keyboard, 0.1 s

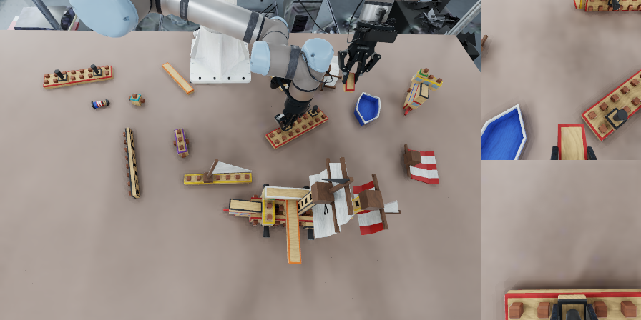R 202 665 451, 0 100 0, 85 0 53, 31. L 409 559 575, -2 89 -46, -100 0 6, 32. Camera 704, 4 91 42, 100 -5 0

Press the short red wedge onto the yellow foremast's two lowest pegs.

R> z13 L> x31
